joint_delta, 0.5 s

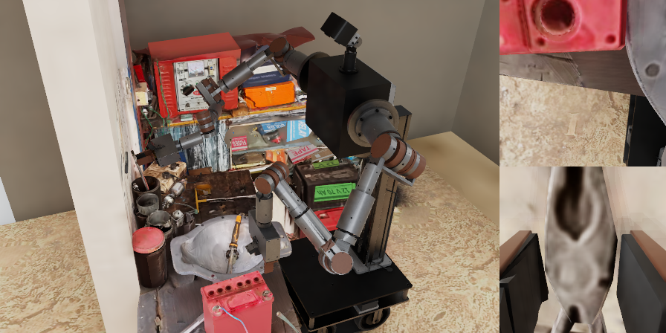R joints -37 72 35 -86 -18 69 70, 718 -171 298, 98 -1 -20, 0 -100 1, 27. L joints -126 -58 110 -116 -55 131 -55, 454 452 259, 0 1 -100, 0 -100 -1, 72. Camera 871 1475 1358, -28 -78 -56, -94 34 0

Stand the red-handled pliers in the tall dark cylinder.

R480508495526478478522473
